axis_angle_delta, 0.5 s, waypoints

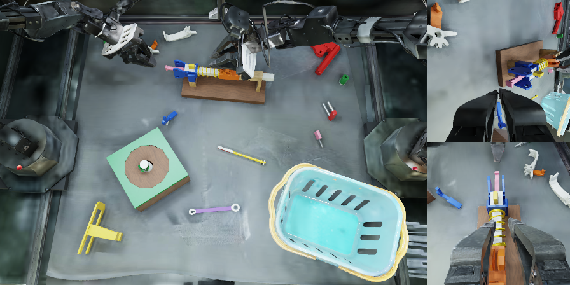R 222 16 115, 1 85 -53, 100 -6 -7, 14. L 231 177 85, -10 -70 -71, -15 -70 70, 0. Camera -248 -5 862, 32 2 -95, 2 -100 -2

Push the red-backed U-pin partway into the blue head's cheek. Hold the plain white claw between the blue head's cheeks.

right position: 1.0 -13.5 2.3; rotation: -0.33 0.86 -0.39 22.9; gripper: 1.3
left position: 2.8 0.5 -0.7; rotation: 0.37 -0.58 -0.73 25.9
